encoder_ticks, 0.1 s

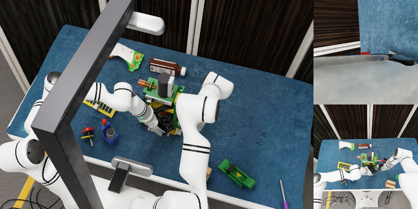R joints 108 -75 -41 -62 -156 56 -22, 467 -157 157, 87 -2 -50, -50 1 -87, 17, tips -14 81 137, -25 116 136, -27 81 80, -45 84 77, -63 89 72. L joints -77 -97 -47 -76 -75 51 -23, 446 -56 135, 89 -44 -13, -15 -1 -99, 18, tips 11 84 137, 24 119 137, 30 85 81, 49 88 78, 67 93 74. Camera -295 -242 1502, 47 16 -87, 31 -95 0
3273,1194,1576,1346,276,2684,1799,17,-14,81,137,-25,116,136,-27,81,80,-45,84,77,-63,89,72,1172,939,1512,1179,1198,2627,1781,18,11,84,137,24,119,137,30,85,81,49,88,78,67,93,74

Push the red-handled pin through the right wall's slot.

3279,1189,1577,1346,278,2683,1805,0,-14,81,138,-25,116,136,-27,81,80,-45,84,77,-63,89,72,1172,939,1512,1179,1198,2627,1781,0,11,83,137,24,118,136,30,85,81,49,88,78,67,93,74
